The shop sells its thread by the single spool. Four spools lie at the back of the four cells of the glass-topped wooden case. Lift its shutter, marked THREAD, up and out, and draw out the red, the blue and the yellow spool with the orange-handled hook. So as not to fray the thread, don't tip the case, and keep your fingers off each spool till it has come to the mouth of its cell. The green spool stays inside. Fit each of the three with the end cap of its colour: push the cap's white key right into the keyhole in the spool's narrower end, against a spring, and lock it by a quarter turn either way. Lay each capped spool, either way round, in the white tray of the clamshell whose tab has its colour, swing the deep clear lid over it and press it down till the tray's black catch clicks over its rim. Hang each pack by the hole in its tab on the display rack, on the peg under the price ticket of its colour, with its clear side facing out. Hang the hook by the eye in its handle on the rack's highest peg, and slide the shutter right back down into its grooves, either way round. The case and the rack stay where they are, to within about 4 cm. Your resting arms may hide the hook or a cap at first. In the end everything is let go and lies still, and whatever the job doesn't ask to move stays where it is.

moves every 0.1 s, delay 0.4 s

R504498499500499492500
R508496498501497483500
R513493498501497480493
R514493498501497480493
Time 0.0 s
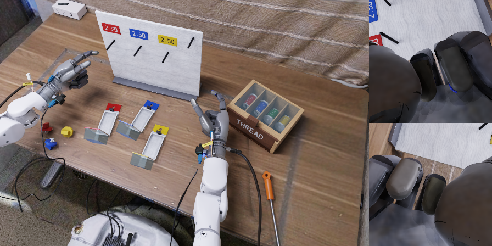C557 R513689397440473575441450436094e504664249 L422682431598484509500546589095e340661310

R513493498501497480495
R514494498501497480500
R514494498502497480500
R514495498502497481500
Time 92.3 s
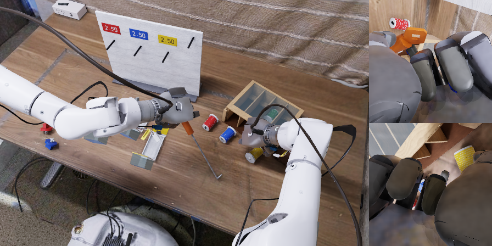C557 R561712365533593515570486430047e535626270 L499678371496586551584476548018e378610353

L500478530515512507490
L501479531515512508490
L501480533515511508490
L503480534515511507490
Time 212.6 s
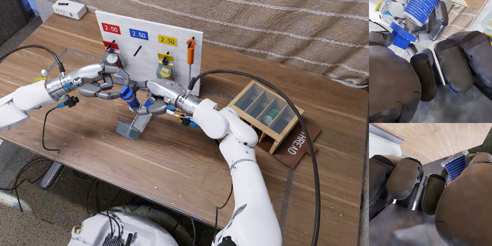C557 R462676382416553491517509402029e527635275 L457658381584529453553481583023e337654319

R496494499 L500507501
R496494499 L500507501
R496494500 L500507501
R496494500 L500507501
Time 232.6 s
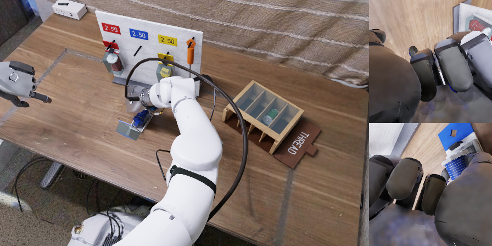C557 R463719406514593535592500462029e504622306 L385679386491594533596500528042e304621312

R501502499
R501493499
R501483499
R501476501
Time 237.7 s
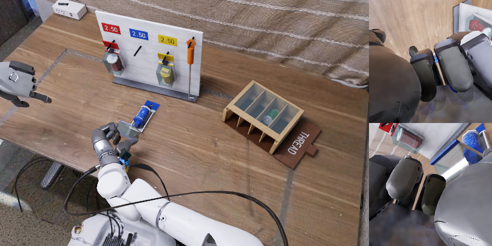C557 R452706378546538581586504449070e524644269 L385679386491594533596500528042e304621312

R500499501501500500460
hold
hold
hold
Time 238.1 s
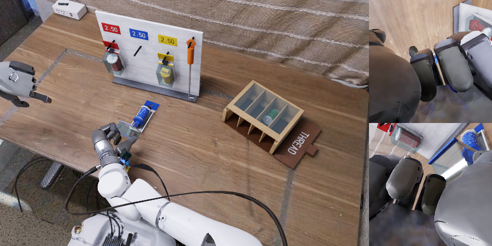C557 R452707378546538580586504449048e524644269 L385679386491594533596500528042e304621312

hold
R502496505493500503505
R503494509486500507500
R506490513484499507500
R508490514484499506500
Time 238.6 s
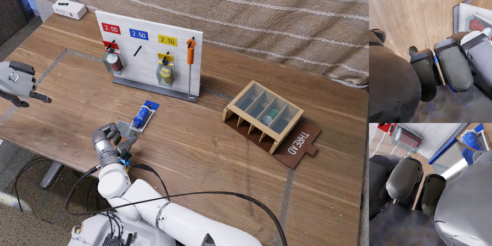C557 R452707378546538581586504449047e524643269 L385679386491594533596500528042e304621312

R509491515484500506500
R510491517485500506500
R510493517485500505500
R510495517485500506500
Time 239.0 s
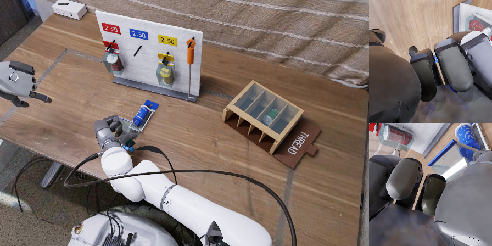C557 R452706380541558571586502448047e526638274 L385679386491594533596500528042e304621312

R510496518484500506500
R511497517484500506500
R511499518485500505500
R511500518485500505500
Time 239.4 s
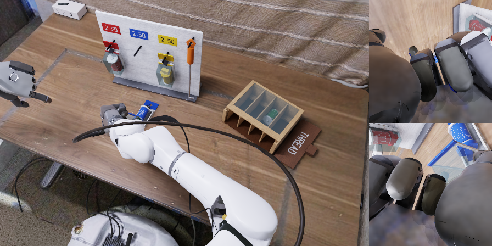C557 R454704385534577554586499449047e526630282 L385679386491594533596500528042e304621312

R512503522489499502500
R514507525493498498500
R513513523495497496500
R512518520496497495500
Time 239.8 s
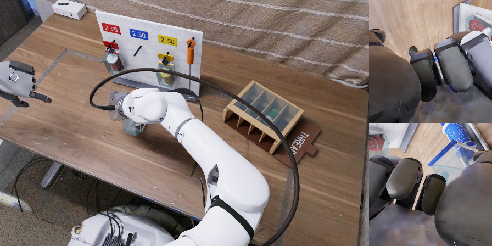C557 R456704390525591534587495450047e522623293 L385679386491594533596500528042e304621312

R508515510498498497500
R505516504498497498500
R505519503498496498500
R504519503497497498500
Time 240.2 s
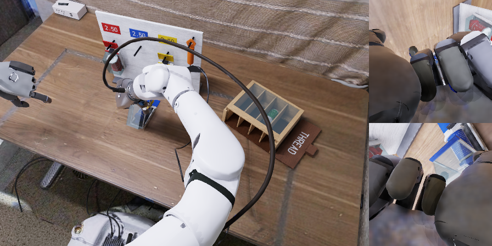C557 R460706400524593527588491454047e512618303 L385679386491594533596500528042e304621312

R502516499497498498500
R502514498498499499500
R501512497498498499500
R502512498
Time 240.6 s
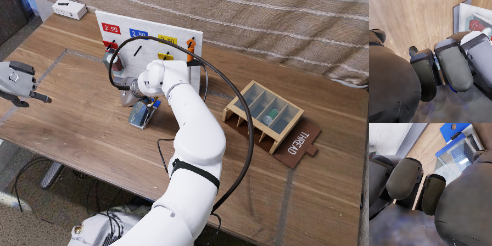C557 R462710405525593528590489457047e505617308 L385679386491594533596500528042e304621312

R501510497
R501509497
R501510497499499500500
R501511498
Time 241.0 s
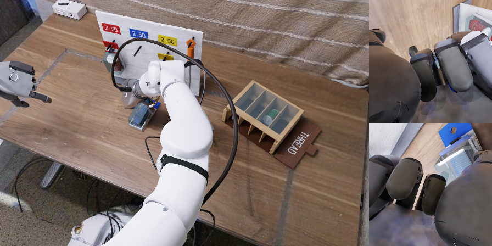C557 R463714406525593527591487460047e500617310 L385679386491594533596500528042e304621312

R501509497
R501507495
R501506494
R501506495
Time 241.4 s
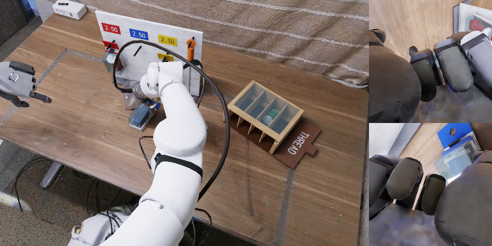C557 R463716406525593527591487460047e497617311 L385679386491594533596500528042e304621312

R501506495
R501506495
R501505495
R501504496
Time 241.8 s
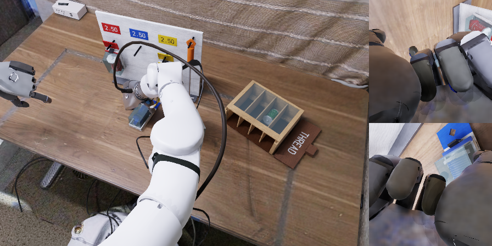C557 R463716407525593527591487460047e496617312 L385679386491594533596500528042e304621312

R501504496
R501504496
R501504496
R501504496
R501504496
R501504497
R501504497
R501504497
R501504497
R501504497
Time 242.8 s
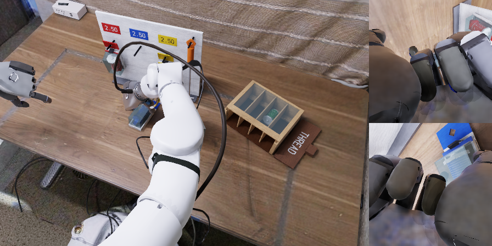C557 R463717407525593527591487461047e496617312 L385679386491594533596500528042e304621312

R500492494501499499490
R499480492502499498490
R494472487509498496490
R489465488518498495490
R485466484520497496490
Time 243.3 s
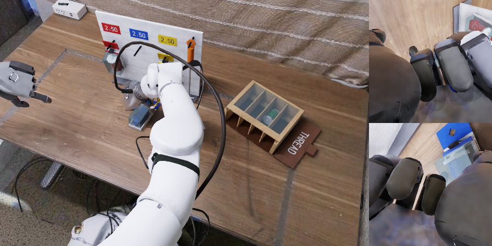C557 R463717406525593527591487461047e498618311 L385679386491594533596500528042e304621312

R487471483519497495490
R490473489520498495490
R488473493520498495490
R490477495519498495490
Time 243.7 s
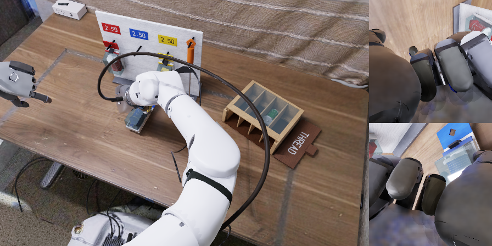C557 R460709400532586541591485461047e513619302 L385679386491594533596500528042e304621312

R490479497519497495490
R492481501519498495490
R493482502518498494490
R493483504518498494490
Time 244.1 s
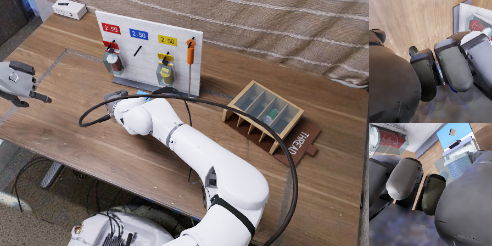C557 R457700396538568563591487460047e524624290 L385679386491594533596500528042e304621312

R493483505519498495490
R495485508519498495490
R496488509518498495490
R498489514518498494490
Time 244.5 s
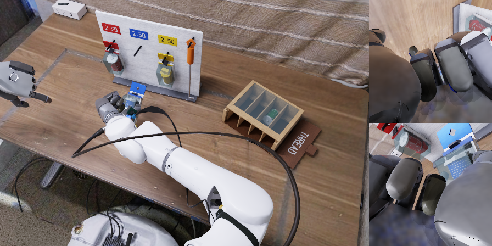C557 R454693396541544580591489460047e525628285 L385679386491594533596500528042e304621312

R498489517518498494490
R500491521518499495490
R502493522516499496490
R502496518511499497490
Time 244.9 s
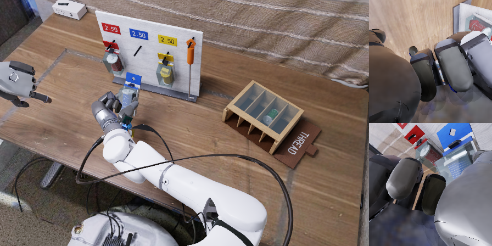C557 R453688399540516590592491461047e524634282 L385679386491594533596500528042e304621312

R502495516508499497490
R501493515508499498490
R502492514507500499490
R502493512506500499490
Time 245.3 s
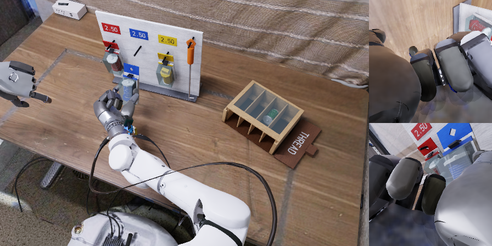C557 R453686406538492592592493461047e518639283 L385679386491594533596500528042e304621312

R501491512506500499490e492496512
R502490512506500500490e492494514
R500489513506499499490
R501488512506499499490
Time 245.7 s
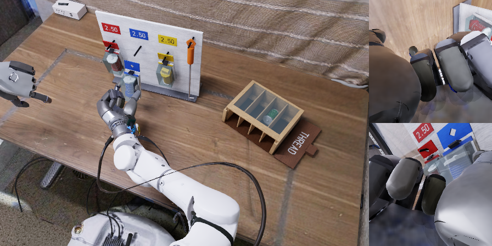C557 R453687410536483592592493462047e514641286 L385679386491594533596500528042e304621312

R501490509504500500490
R501491506
R500491504e500495505
R500490504
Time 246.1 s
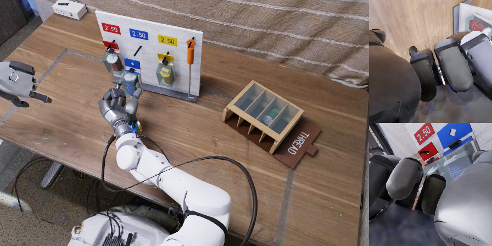C557 R454686413536477591592493462047e511641289 L385679386491594533596500528042e304621312

R499489505
R500489505
R500492504
R501496502
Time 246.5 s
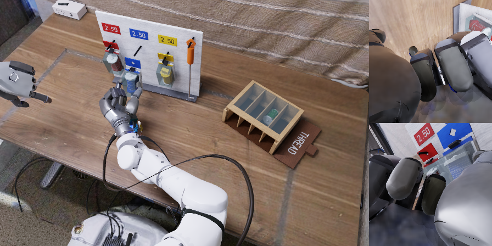C557 R454687413536476590592494462047e510641290 L385679386491594533596500528042e304621312

R501498501
hold
hold
hold
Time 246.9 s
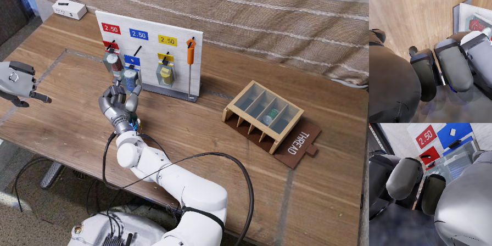C557 R454685414536475590592495462047e510640290 L385679386491594533596500528042e304621312

hold
R502500506499499500490
R503501512
R504500513
R503500511
R502501510e493494510
R502501511500499500490e492494511
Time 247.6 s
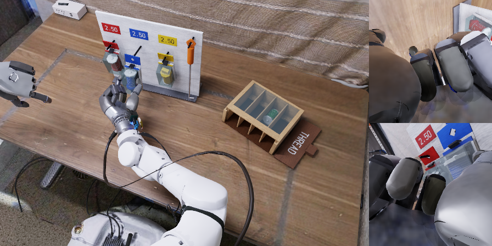C557 R454685416535475590593495462047e510640291 L385679386491594533596500528042e304621312

R503502511501499498490
R503502510502500498490
R501503508
R501504507502500500490
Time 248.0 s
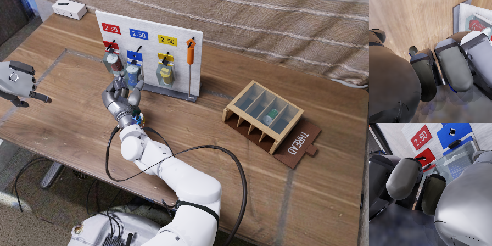C557 R455685420535476590593495463047e507639294 L385679386491594533596500528042e304621312

R501504506
R501505506501500500490e485501507
R500504506501500499490e485499508
R500503504
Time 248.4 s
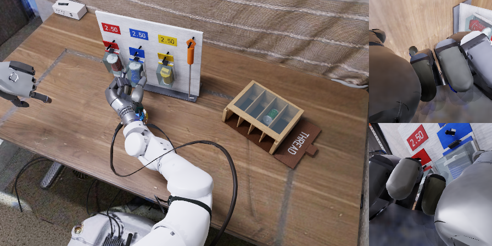C557 R457685424534473590593494463047e502640296 L385679386491594533596500528042e304621312

hold
hold
hold
hold
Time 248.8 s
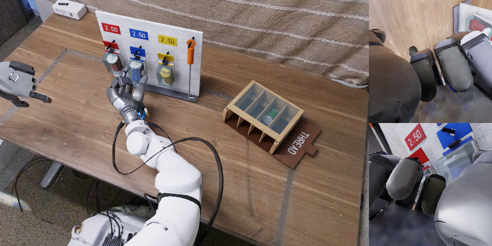C557 R457686426534471589593495463047e497640298 L385679386491594533596500528042e304621312

R500500500500500500519
R500500500500500500519
R500500500500500500510
hold
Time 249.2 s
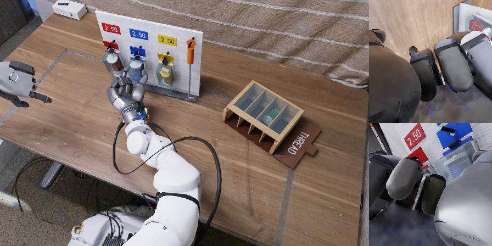C557 R457686426534471589593495463047e497640298 L385679386491594533596500528042e304621312

hold
hold
hold
R496499485
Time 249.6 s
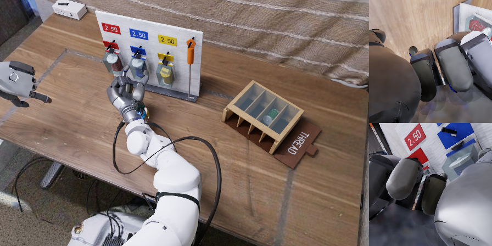C557 R457686427534470589593495463059e497640298 L385679386491594533596500528042e304621312

R491497471
R493499477
R501496479500500502500
R507492475500502504500
R517490477499505508500e524489492
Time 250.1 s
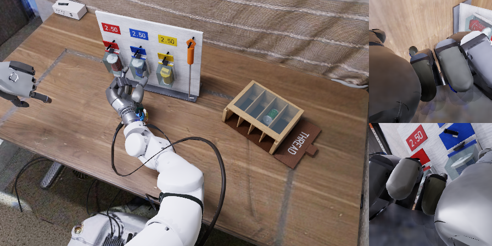C557 R456686423535470589592495462059e500639297 L385679386491594533596500528042e304621312

R529488484499507511500e521489491
R528486490500506509500
R530487491500507510500
R533487490500507511500
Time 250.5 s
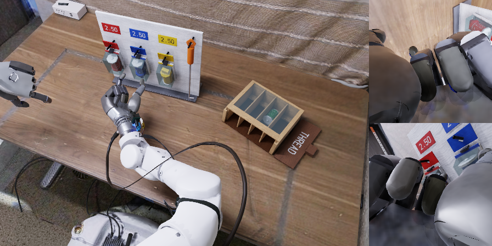C557 R457684413538473588592500460059e509637294 L385679386491594533596500528042e304621312

R531488491500507510500
R532491490499507511495
R533491490499508513495
R531492491500507511500
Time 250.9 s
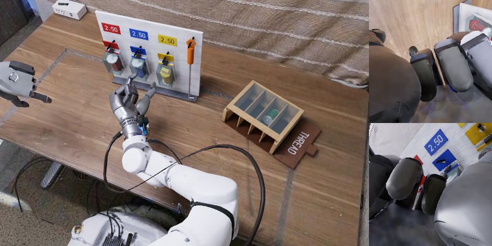C557 R468679409550480584587512451059e516634290 L385679386491594533596500528042e304621312

R530494490500507510500
R533496488499508512500
R530497490499507511500
R530497490499507510500
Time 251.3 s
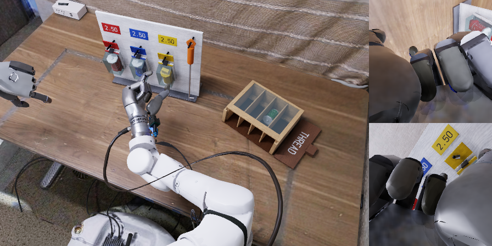C557 R481675406561490579578525443057e521633286 L385679386491594533596500528042e304621312

R533498489499508512500
R530498490500507510500e508502484
R530499490500507510495e508503483
R533503488499508513495
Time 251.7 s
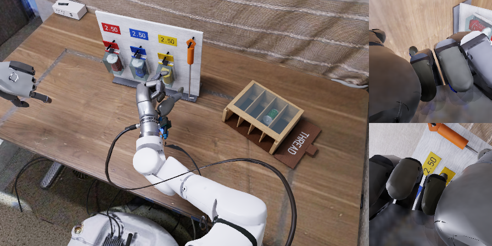C557 R493674402569502572567536435057e526632281 L385679386491594533596500528042e304621312

R529502489499507511500
R529502490500507510500
R532502489500507512500
R529502490499506510500
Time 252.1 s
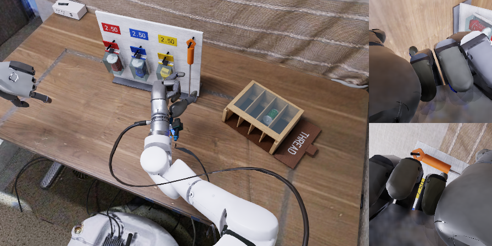C557 R505673399576515564552545428053e529632276 L385679386491594533596500528042e304621312

R529502490500507510500
R531503490500508512500
R528503491500507510500
R529503490500506509500
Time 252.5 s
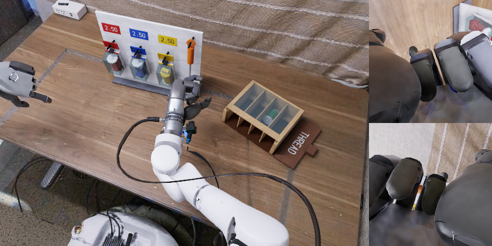C557 R518675395578528556537551422052e532631272 L385679386491594533596500528042e304621312

R532505489499507511500
R530503490499507510500
R529501491500507510500
R531502491501507511500e505497487
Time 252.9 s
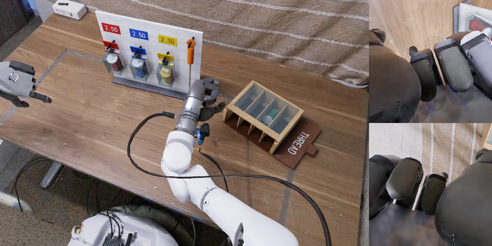C557 R529676392578541547520555419052e534629268 L385679386491594533596500528042e304621312

R530501492501507509500e505497487
R530504490500507510500
R531507489499507512500
R530504491500507510500
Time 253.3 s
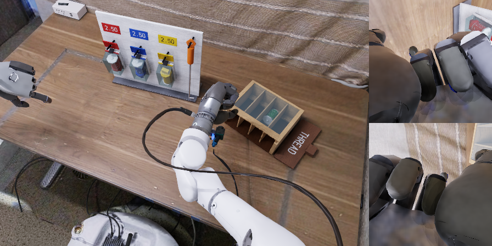C557 R541679388575554538502555417052e536627264 L385679386491594533596500528042e304621312

R530503492500507509500
R532505492500507510500
R532504492500507509500
R532504492500507509500
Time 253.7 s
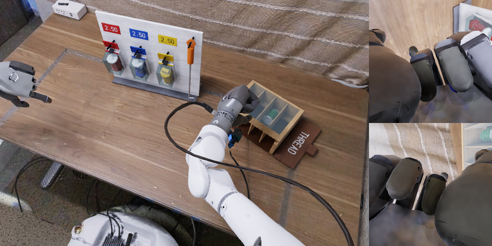C557 R554683384568567530484553417052e538625261 L385679386491594533596500528042e304621312

R533507492500507510500
R533506491500507509500
R533507491500507509500
R533510492500507510500
